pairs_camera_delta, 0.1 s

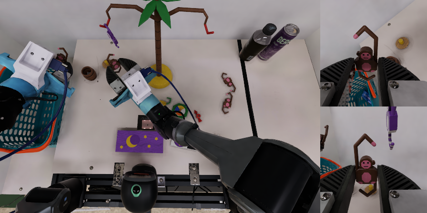R -138 -126 459, -65 -73 21, 76 -63 18, 30. L -307 -134 439, 0 -63 78, 78 49 39, 30. Camera 583, -1 -28 -96

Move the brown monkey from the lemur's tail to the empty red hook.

R: position x=+32 y=+12 z=-4 rotation rx=-0.9 ry=-0.1 rz=-1.9 grip=-5 | L: rotation rx=+0.0 ry=+0.0 rz=+0.1 grip=-4
